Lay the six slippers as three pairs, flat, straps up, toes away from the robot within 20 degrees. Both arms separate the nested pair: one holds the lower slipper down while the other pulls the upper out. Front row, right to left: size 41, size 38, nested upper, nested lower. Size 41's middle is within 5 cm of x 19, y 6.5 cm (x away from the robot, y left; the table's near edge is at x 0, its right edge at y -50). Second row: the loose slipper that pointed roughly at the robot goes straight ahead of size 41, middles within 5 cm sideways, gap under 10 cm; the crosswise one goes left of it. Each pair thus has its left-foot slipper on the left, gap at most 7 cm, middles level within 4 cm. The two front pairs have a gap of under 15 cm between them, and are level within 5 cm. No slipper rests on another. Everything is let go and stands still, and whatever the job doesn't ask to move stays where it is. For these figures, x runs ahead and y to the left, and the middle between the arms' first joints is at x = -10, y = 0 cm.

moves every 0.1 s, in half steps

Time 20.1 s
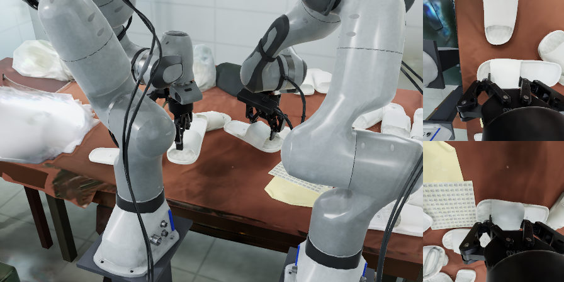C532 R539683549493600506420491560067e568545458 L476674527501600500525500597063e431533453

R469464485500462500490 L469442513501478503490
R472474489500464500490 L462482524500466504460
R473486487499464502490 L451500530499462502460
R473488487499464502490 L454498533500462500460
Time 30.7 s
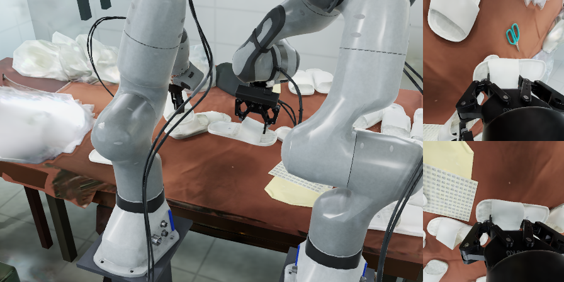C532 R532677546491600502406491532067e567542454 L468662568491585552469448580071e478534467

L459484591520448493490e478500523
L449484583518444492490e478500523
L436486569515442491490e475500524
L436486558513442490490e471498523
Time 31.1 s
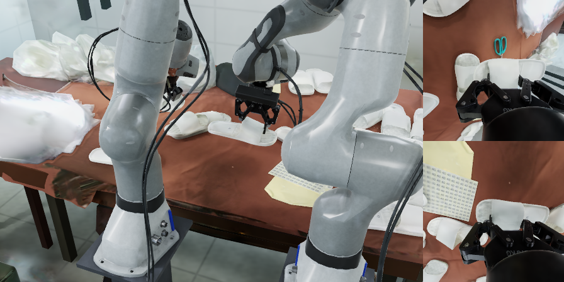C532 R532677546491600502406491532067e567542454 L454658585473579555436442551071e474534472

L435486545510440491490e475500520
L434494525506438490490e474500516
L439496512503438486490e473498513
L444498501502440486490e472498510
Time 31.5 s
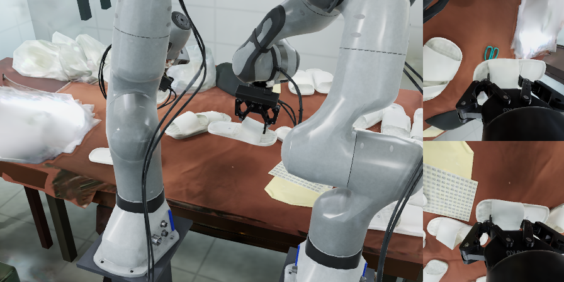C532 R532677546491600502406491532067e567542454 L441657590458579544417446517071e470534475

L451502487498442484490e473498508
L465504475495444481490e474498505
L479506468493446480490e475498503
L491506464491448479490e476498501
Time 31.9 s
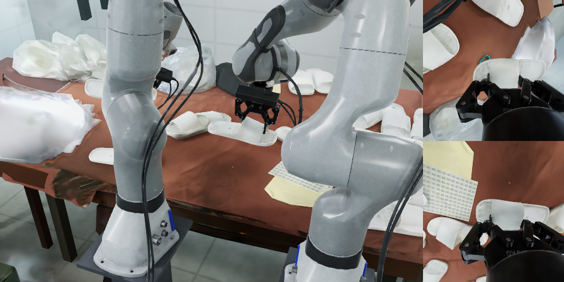C532 R532677546491600502406491532067e567542454 L431658583455587519412459476071e464533476

L502506462489452478490e478498500
L511506461488458476490e479498498
L520504461488462476490e481498494
L528500464489466478490e483498493
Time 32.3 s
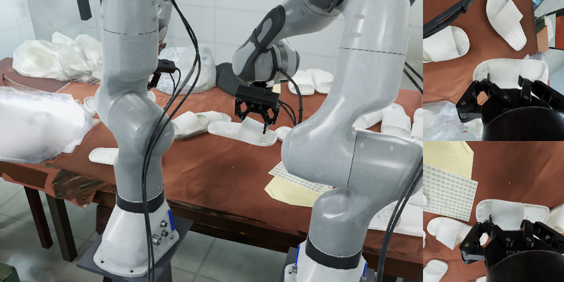C532 R532677546491600502406491532067e567542454 L432660576465594501417470454071e460533476

L534496469490470481490e487498495
L534496475490476481490e490498494
L530494478492480482490e491498496
L526494483494484487490e491498494
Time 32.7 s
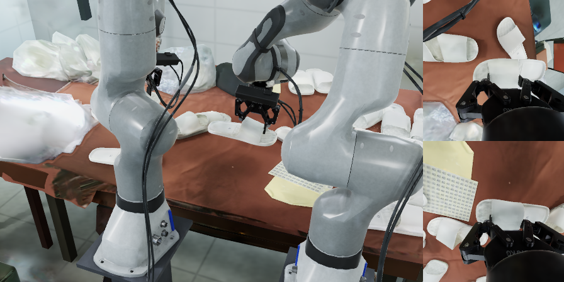C532 R532677546491600502406491532067e567542454 L437659570479597490424477440071e458532475

L524494488496490490490e493498495
L517496494496494494490e498500499
L507496499e498500499
L504496500
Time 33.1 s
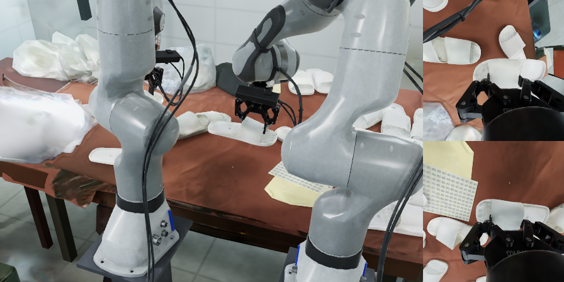C532 R532677546491600502406491532067e567542454 L440659568485598486426479436071e457532474

L504498500
L504498501
L504498501
L504498501
hold
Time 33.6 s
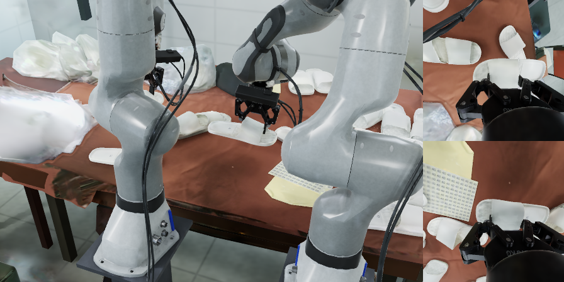C532 R532677546491600502406491532067e567542454 L440659568485598486426479436071e457532475

hold
hold
R493502497500490500490
R485506494500480500490
R477508488500470500490
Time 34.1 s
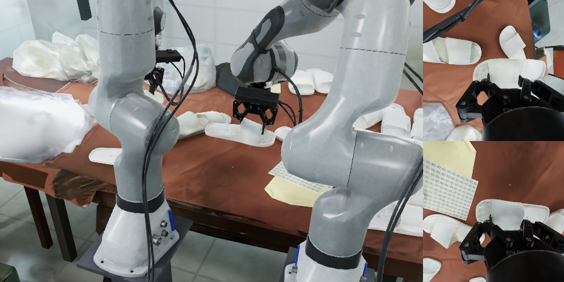C532 R530678545491600501403491521067e567543454 L440659568485598486426479436071e457532475

R475508488500464500490
R473508487500462500490
R473508487500462500490
R473508487500462500490
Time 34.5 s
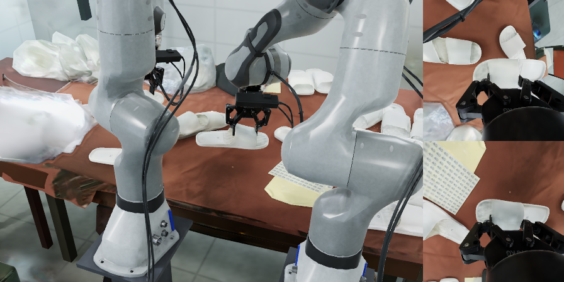C532 R525679542491600500401491496067e567544456 L440659568485598486426479436071e457532475

R473506487500462500490
R475506488500462500490
R474508490500462500490
R474508490498464499490
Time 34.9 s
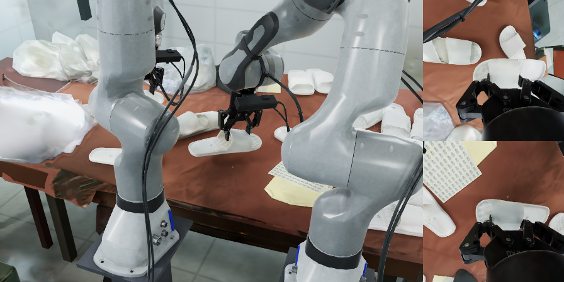C532 R518681539491600497407491464067e567545458 L440659568485598486426479436071e457532475

R473508487498464499490
R473508487500462500490
R473510487500462500490
R472510489500462500490
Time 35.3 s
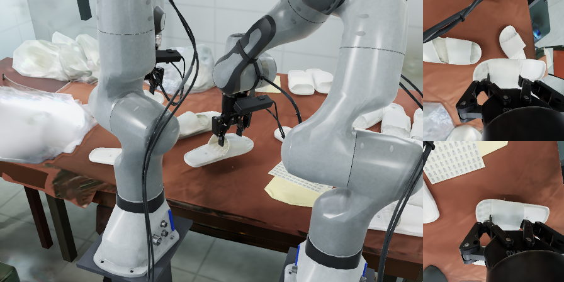C532 R513683537493600495419491442067e566546460 L440659568485598486426479436071e457532475

R472510489500462500490
R472510489500462500490
R475514488498462499490
R474516490498464499490
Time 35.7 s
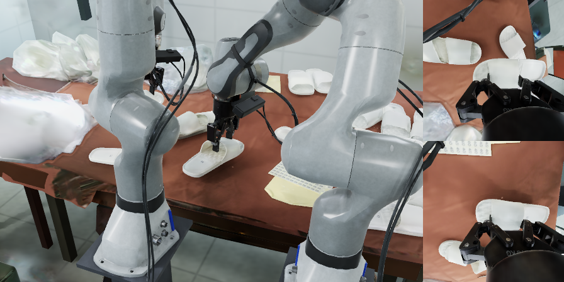C532 R506686534495600493442491419067e566549463 L440659568485598486426479436071e457532475

R476514490500468500490
R483508493500478500490
R489508496500484500490
R493510497500484500490
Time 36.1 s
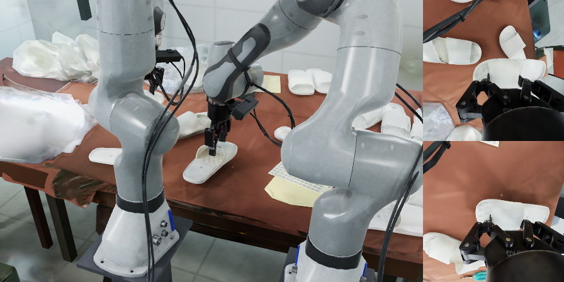C532 R503689532496600492456491410067e565551465 L440659568485598486426479436071e457532475

R491514496500486500490
R490510498500488500490
R494506500500494500490
R498508499500496500490
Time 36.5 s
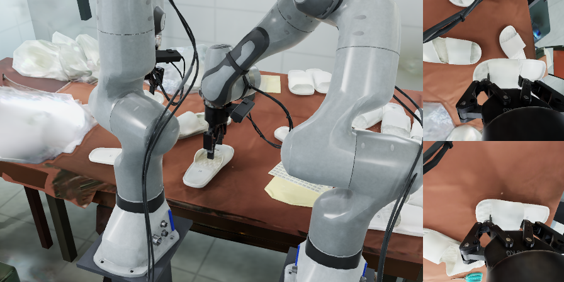C532 R501691532496600492463491408067e565553467 L440659568485598486426479436071e457532475

R500510500
R498512499500496500490
R498506499
hold
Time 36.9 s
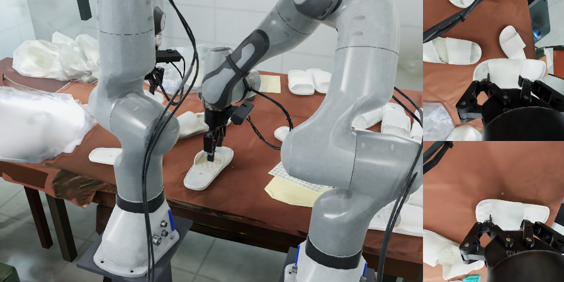C532 R501692531496600492464491407067e565554468 L440659568485598486426479436071e457532475

hold
hold
R502498501501500498521
R502498501501500498521
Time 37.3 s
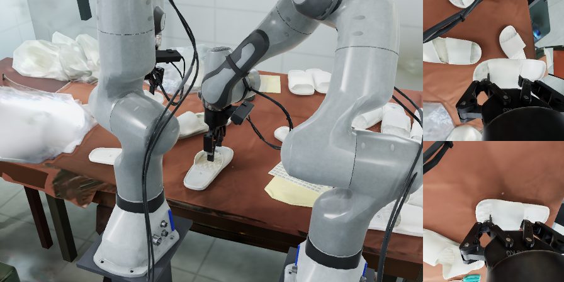C532 R501692532496600492464491407070e565554468 L440659568485598486426479436071e457532475

R502496501500500500521
R500496500500500500514
R501482498498500499505
R499466497
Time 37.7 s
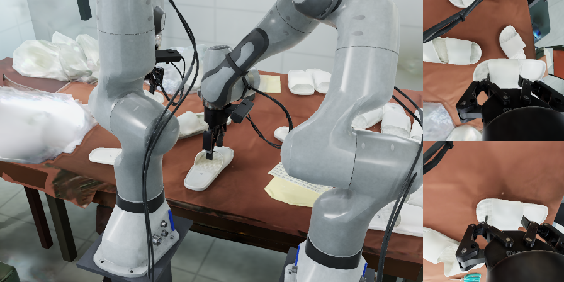C532 R501690532497600492464491407087e565552466 L440659568485598486426479436071e458532475

R509444499498506499500 L510500502
R519438501499510502500 L517502505500496500490
R542454504499522502500 L532504513500492500490
R558476506497534501500 L539506516500492500490
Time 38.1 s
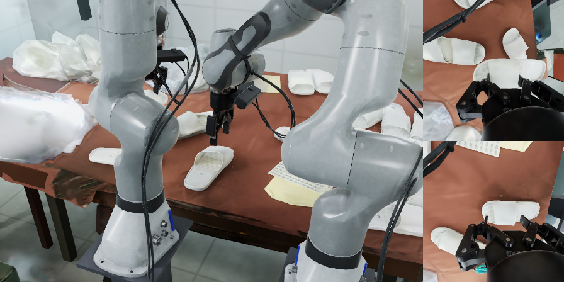C532 R505679533496600492456491411087e565546460 L444659569485598486428480434071e459533476

R564494506497538503500 L545506518500492500490
R563496510499538504500 L545504516500492500490
R563498510499538502500 L543504517500492500490
R561500509499536502500 L545504518500490500490
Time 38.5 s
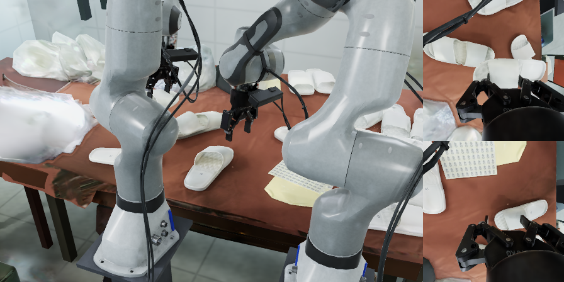C532 R521678536492599492429489430087e569543455 L455661573486598485433480429071e466535480

R559502509499536502500 L545506518500490500490
R563500510499538502500 L545506518500492500490
R563498510499538502500 L543504517499492502490
R560500511499538502500 L543504517499490502490
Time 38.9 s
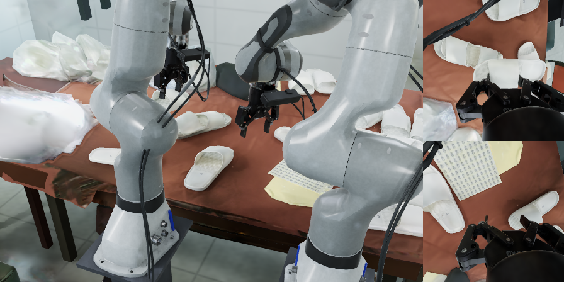C532 R534678539489599494412488454087e572542453 L464662577487598484438479425071e472537483

R561502509499538502500 L545504518500490500490
R560502511499536502500 L545506518500492500490
R562500512499536502500 L543506517500492500490
R562500512499538502500 L545504518500490500490
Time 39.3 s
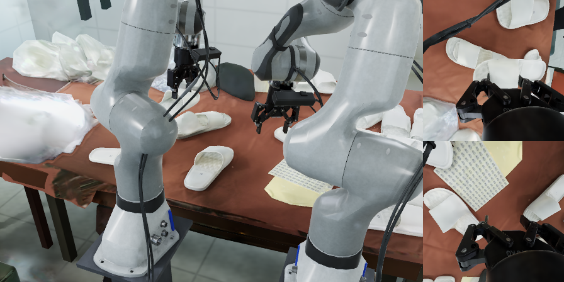C532 R548679542487599497403487481087e574542452 L474663581488598483443479420071e477540487

R560500511501538503500 L545504518500490500490
R560500511501538503500 L543504517500490500490
R563500510499538502500 L543506517502492501490
R563500510499536502500 L543506517502492501490
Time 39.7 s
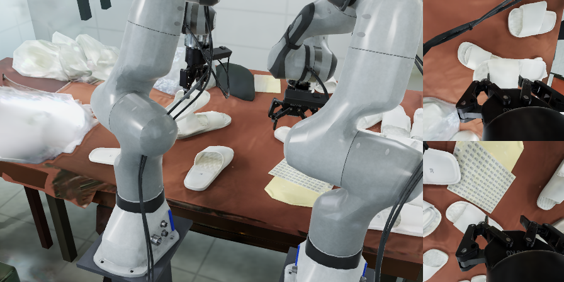C532 R561678545486599501402486509087e577542451 L483665584489598483449480417071e482544490

R561500514501536503500 L543506517500490500490
R561502514501538503500 L542506519500490500490
R562502512501538503500 L543506522500492500490
R556502512501534503500 L540506518500492500490
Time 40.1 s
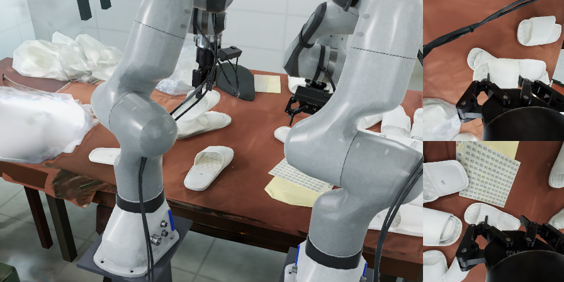C532 R575678547485599506408484537087e579542450 L493667588490598482454480413071e487547492

R533502509499522502500 L523502512
R525502508499518502500 L514502508500496500490
R527502509499518502500 L514502508
R532504506502518501500 L516504509500496500490
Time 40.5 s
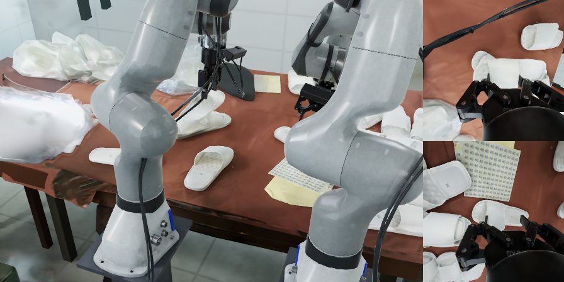C532 R582678549486599508415483550087e580542451 L497668589491598482457480412071e489550494

R524504505502514501500 L514504508
R512502503500508500500 L507500505
R510502502499508502500 L503498503
R512502503499508502500 L503502503
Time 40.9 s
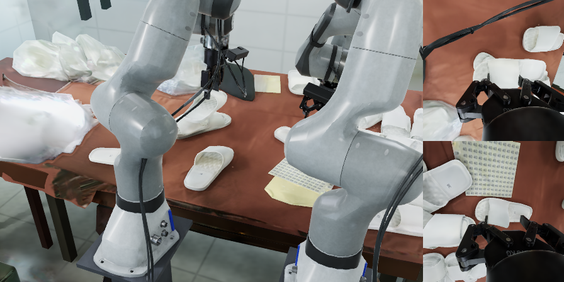C532 R585678550486599510419483556087e581543451 L499669590491598481458479412071e490551495

R514504503499508502500 L503504503500498500490
R514502503500510500500 L505502504
R512502503500510500500 L503500503
R508502501 L503500503
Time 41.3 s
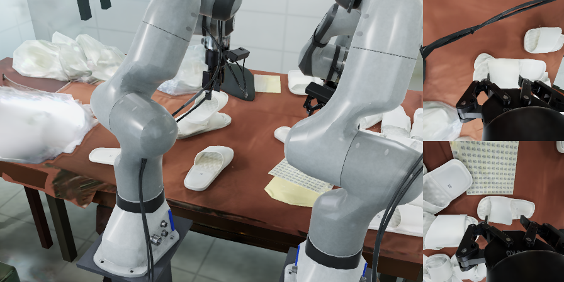C532 R588678550487599511422483561087e582543451 L500669590491598481458479412071e490552496

R504502500 L499500502
hold
hold
hold
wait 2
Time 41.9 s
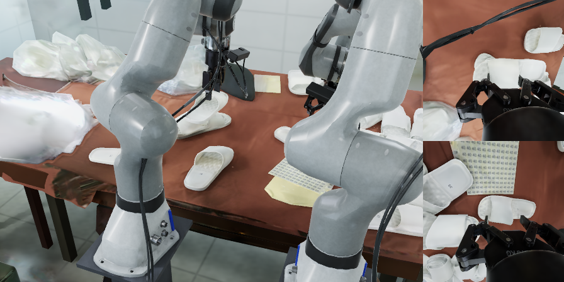C532 R588678550487599511422483561087e582543451 L500669591492598481458479411071e491552496

hold
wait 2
R499516504
R495532507
R494548509
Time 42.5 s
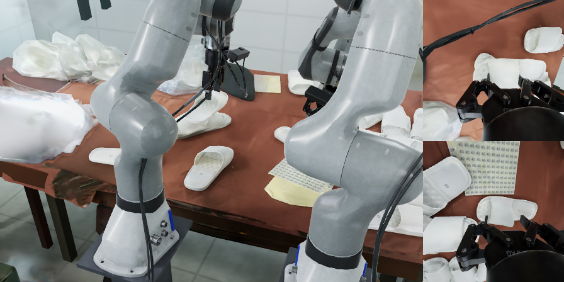C532 R587683551486598511423483561087e583545454 L499669591492598481458479411071e490552496

R494552509
R495542507
R496534505
R500520504
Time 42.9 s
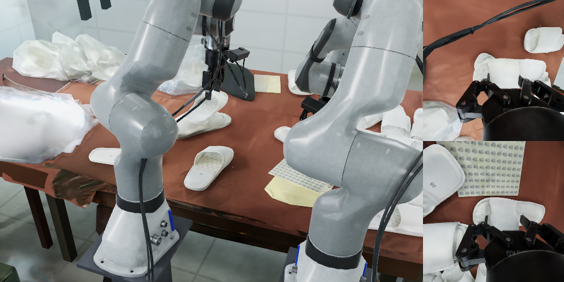C532 R586692552486598511422483561087e585550459 L499669591491598481458479411071e491552496

R501514503
R499506502500500500460
R500502500500500500460
R500500500500500500460 L506500500
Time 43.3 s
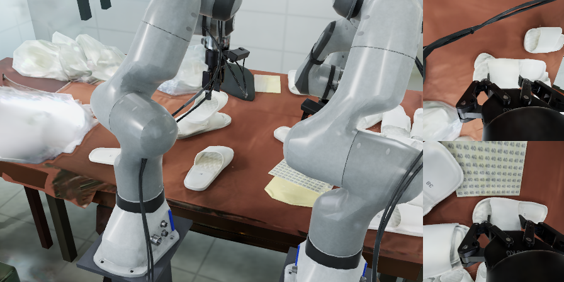C532 R586693552486598511422483561076e585551460 L499669591491598481458479411071e491552496

R500500500500500500460 L512500498
R501502498500500500460 L534500496
R501502498500500500460 L551500497
R500472500500500500460 L566500496
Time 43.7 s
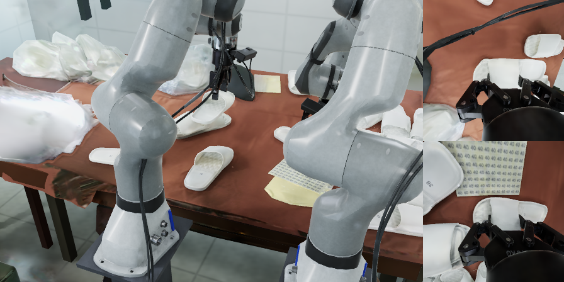C532 R586693552486598511422483561073e585550459 L507669590491598482458480411071e492552495

R500442500 L566502496
R499418497 L558502495
R497418492 L551502497
R498436495 L542502497
